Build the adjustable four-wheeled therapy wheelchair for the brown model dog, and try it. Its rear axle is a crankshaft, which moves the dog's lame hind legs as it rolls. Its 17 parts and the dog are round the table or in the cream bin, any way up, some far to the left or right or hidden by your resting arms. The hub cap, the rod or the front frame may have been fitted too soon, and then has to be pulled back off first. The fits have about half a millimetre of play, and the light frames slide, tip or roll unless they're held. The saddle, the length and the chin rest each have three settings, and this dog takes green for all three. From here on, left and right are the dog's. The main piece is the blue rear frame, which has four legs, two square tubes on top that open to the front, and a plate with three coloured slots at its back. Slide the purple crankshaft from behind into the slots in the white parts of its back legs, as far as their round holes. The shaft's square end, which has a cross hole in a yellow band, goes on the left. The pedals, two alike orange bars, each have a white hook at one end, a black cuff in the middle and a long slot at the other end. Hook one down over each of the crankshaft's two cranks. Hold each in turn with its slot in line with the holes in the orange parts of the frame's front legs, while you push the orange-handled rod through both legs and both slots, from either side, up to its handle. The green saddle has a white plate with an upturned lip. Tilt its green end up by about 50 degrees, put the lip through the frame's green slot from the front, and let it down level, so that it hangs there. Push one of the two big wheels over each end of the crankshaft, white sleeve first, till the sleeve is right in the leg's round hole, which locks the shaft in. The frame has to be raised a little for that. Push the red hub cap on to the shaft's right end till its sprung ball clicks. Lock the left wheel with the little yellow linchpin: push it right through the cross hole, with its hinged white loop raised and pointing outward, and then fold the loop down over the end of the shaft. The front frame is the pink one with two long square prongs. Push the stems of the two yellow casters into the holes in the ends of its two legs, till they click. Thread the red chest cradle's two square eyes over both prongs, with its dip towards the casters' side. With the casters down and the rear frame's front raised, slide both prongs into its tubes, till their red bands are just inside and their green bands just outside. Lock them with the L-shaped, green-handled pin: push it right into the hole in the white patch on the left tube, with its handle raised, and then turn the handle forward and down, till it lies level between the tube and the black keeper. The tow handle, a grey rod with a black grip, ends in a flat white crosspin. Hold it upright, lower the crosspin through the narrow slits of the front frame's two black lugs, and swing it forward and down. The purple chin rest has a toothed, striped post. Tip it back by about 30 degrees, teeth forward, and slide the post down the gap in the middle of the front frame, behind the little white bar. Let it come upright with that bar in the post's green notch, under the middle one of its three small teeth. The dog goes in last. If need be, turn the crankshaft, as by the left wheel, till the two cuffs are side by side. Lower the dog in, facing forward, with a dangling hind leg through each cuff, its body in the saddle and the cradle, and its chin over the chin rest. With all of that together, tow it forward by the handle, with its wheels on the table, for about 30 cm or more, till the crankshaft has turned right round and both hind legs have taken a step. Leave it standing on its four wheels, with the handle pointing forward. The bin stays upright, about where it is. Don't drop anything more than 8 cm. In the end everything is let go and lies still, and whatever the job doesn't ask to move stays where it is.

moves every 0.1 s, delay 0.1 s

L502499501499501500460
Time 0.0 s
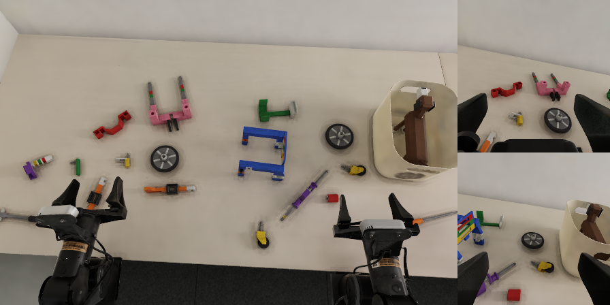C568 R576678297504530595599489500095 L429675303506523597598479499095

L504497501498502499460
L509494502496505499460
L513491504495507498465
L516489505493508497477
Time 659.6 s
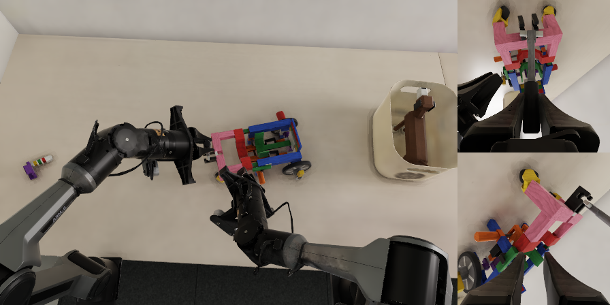C568 R512690317500563578433442546019 L490666322564571529479480596015

L498502497
L498502497
L498502496
L498501496
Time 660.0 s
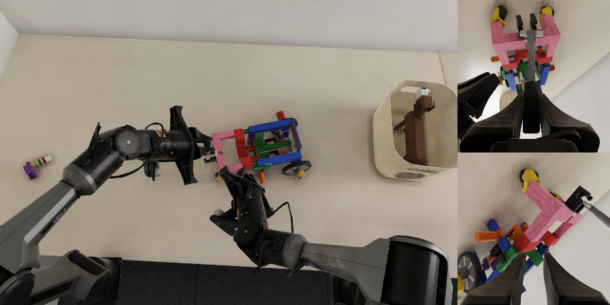C568 R512690317500563578433442546019 L490666323564571530477479595015

L498501496
L499501497
L499501498
hold
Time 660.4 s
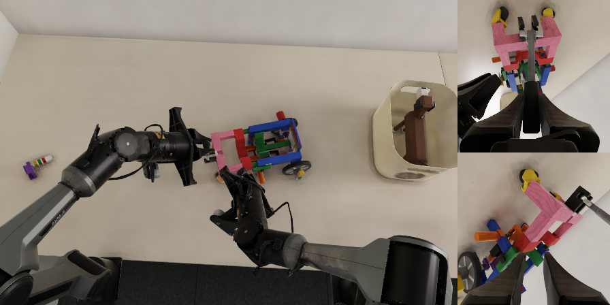C568 R512690317500563578433442546019 L490666322563571530477480595015

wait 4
L500500500
L500501499
hold
L500502500499499500490
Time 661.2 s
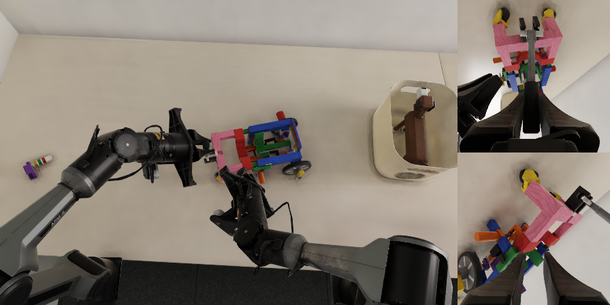C568 R512690317500563578433442546019 L490667321564571530478480595015

L500502501
L500502503497499499490
L500502504496499499490
L500502504495499499490
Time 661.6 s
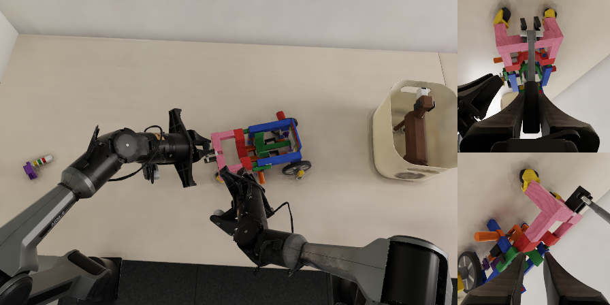C568 R512690317500563578433442546019 L490667322564571530477481595015

L500501505494500499490
L500500505496500499490
L501500504497500499490
L501501502
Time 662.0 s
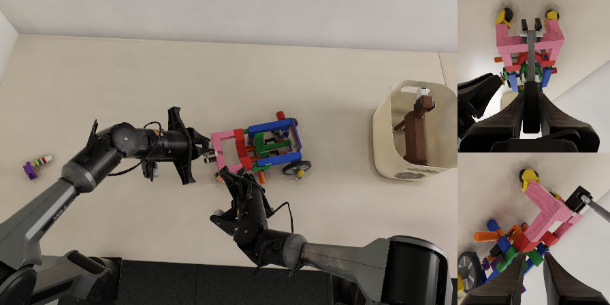C568 R512690317500563578433442546019 L489667322564572527476485596015

L501501502
L501501502
L501501502
L501500502
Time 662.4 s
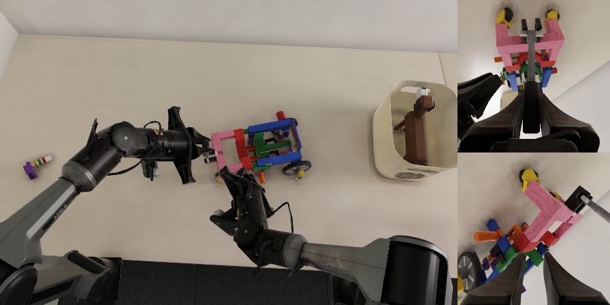C568 R512690317500563578433442546019 L489667323564572527476486596015

hold
hold
hold
hold
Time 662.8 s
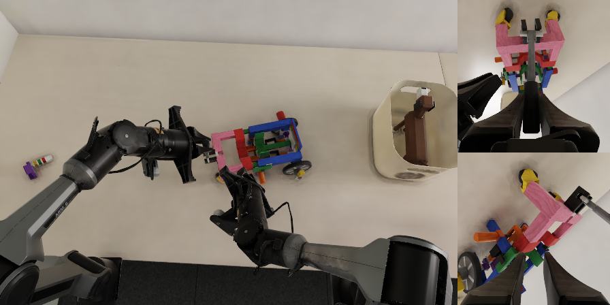C568 R512690317500563578433442546019 L490667323565572526476486596015

L500500502498500500490
L499500505495500499490
L499501506493500499490
L499502506492500499490
L499502505493500499490
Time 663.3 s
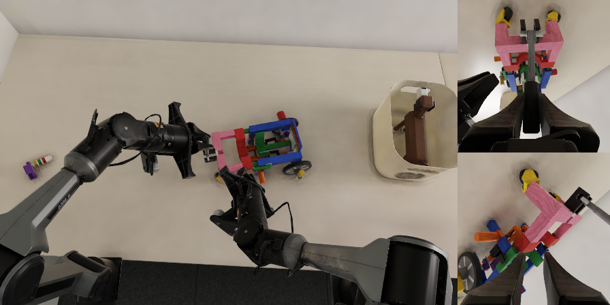C568 R512690317500563578433442546019 L489667326565573522477491597015

L499503505493499499490
L499504504493499498490
L498504505493499498490
L499504503495500499490
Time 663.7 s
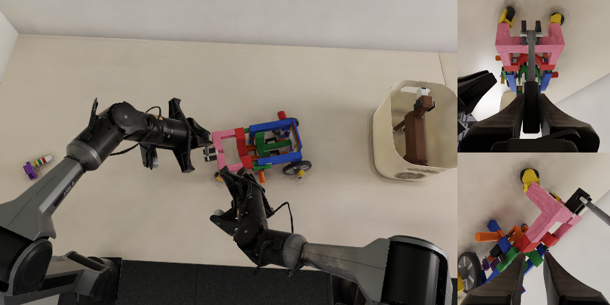C568 R512690317500563578433442546019 L489668328566573518476499597015

L500504500
L500504499
L500504499
L500504499
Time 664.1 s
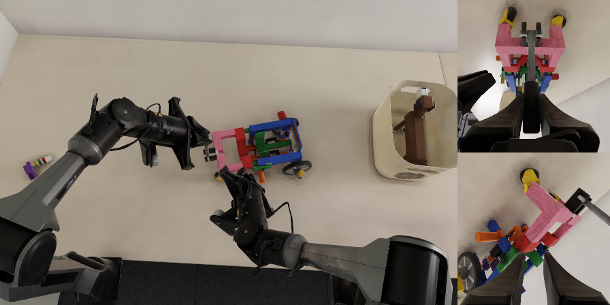C568 R512690317500563578433442546019 L489669328566573516476501597015

L500503499
L499503499
L499503498
L499503498
L499502498
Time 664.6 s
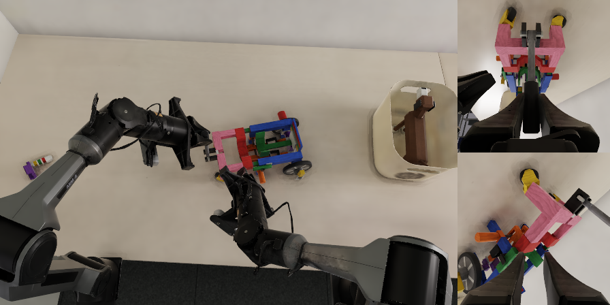C568 R512690317500563578433442546019 L489669328566573516476501597015

L499502498
L499502499
hold
hold
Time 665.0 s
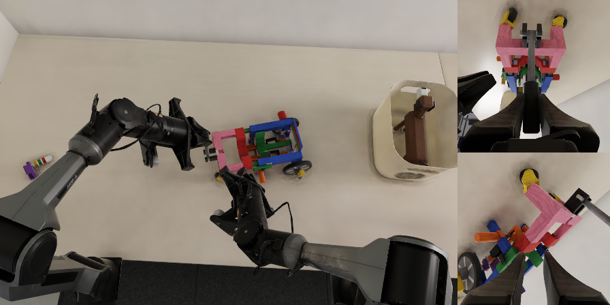C568 R512690317500563578433442546019 L489669328566573515476501597015

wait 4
L500501500500501500490
L500501501
L500502501499502499490
L497501500500501495490
L494500498501501492490
L493501497502501490490
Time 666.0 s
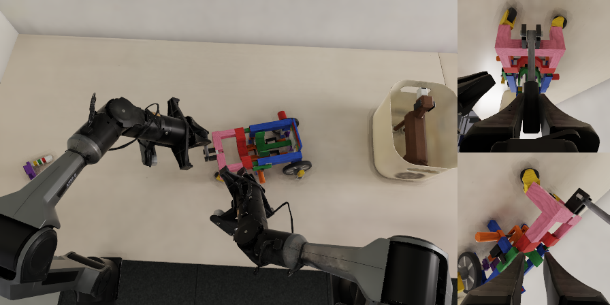C568 R512690317500563578433442546019 L487669329570570515476502597015

L492501496502501490490
L494501496502502492490
L494501496502502493490
L494501496502501492490
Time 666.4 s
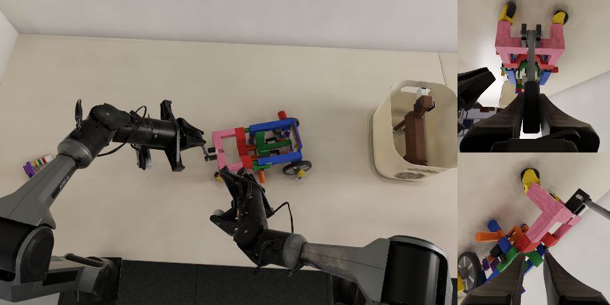C568 R512690317500563578433442546019 L485670328576562517477503597015

L494501496502501493490
L496501496501501495490
L498501497
L500500497
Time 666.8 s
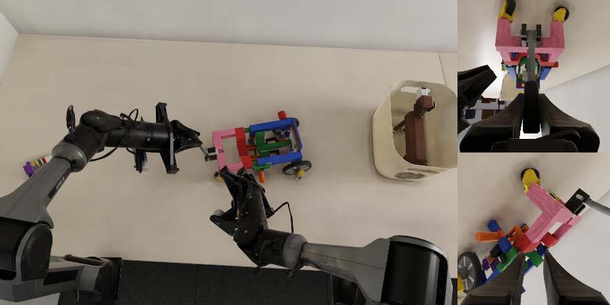C568 R512690317500563578433442546019 L483670328580557518477503597015

L500500498
L500500498
L500500497
L501500498
L501500498
L501500498
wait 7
L499500500501500500509
hold
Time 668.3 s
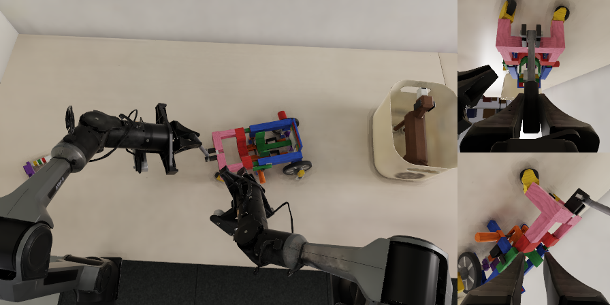C568 R512690317500563578433442546019 L483670328580557517477503597015

hold
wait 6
L497501500499500501500
L494503499499501502500
L490504498499501503500
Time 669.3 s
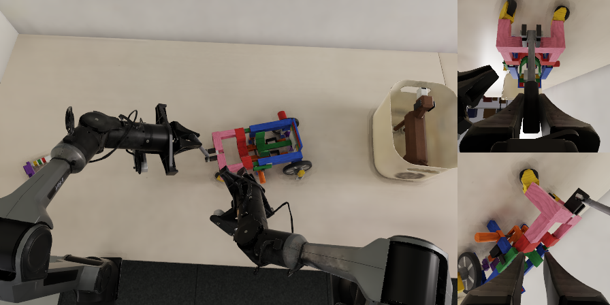C568 R512690317500563578433442546019 L482670327581557517478503597015

L487505497499502504500
L484507496499502505500
L482509496499501505500
L480513495498501506500
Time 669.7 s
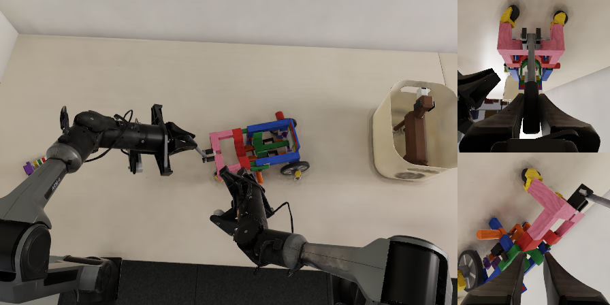C568 R512690317500563578433442546019 L479670327579559516479503598016

L479516495498501507500
L478519495498501508500
L478521494498501508500
L479524494498500508500
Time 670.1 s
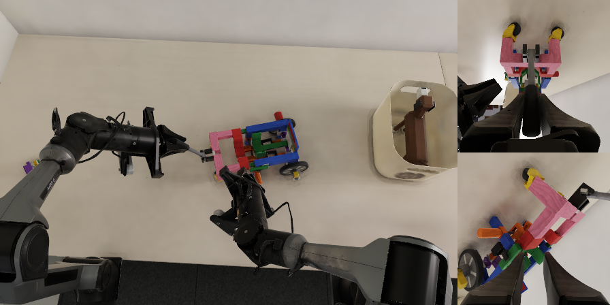C568 R512690317500563578433442546019 L473674326576563515478503598016

L480525495498500508500
L481527496498500508500
L482528497498500508500
L484530498498500507500
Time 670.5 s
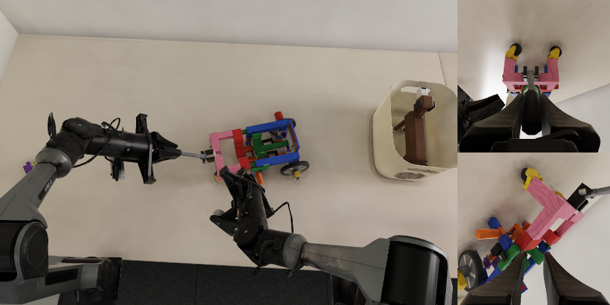C568 R512690317500563578433442546019 L468680324572568514478502598016

L486531498498500507500
L489531499498501507500
L490530500498501508500
L492530500498501508500
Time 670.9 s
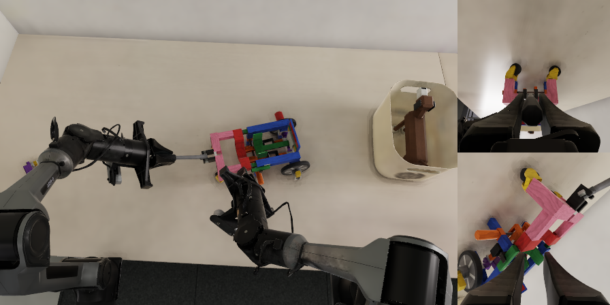C568 R512690317500563578433442546019 L465688323568573513478503597016

L494530500499501507500
L497530501499501507500
L499530501499500507500
L502529502499500507500
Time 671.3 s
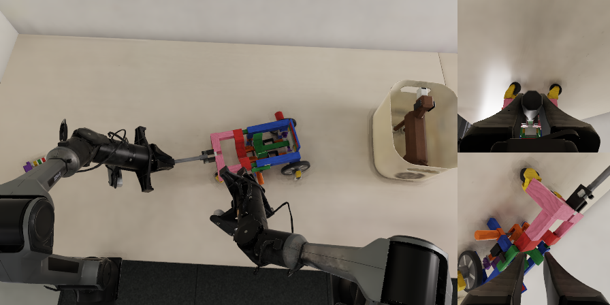C568 R512690317500563578433442546019 L463697323562577511479503598016

L504526502499500506500
L504519502499500504500
L504517503499500504500
L504515503500500503500
